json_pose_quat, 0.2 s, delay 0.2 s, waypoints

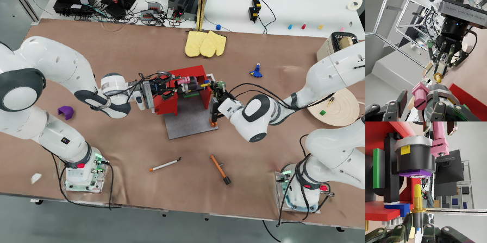R 350 -73 248, 85 47 -26, 25 9 96, 18. L 323 86 281, 33 -95 1, -54 -19 -82, 40. Camera -283 28 1110, 44 3 -90, 9 -100 1
{"right": {"position": [0.350, -0.073, 0.248], "rotation": [0.299, 0.417, 0.676, 0.529], "gripper": 0.018}, "left": {"position": [0.323, 0.086, 0.281], "rotation": [0.097, 0.319, -0.629, 0.703], "gripper": 0.040}}

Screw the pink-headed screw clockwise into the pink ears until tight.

{"right": {"position": [0.350, -0.073, 0.249], "rotation": [0.302, 0.415, 0.674, 0.532], "gripper": 0.000}, "left": {"position": [0.326, 0.084, 0.280], "rotation": [0.099, 0.321, -0.628, 0.702]}}
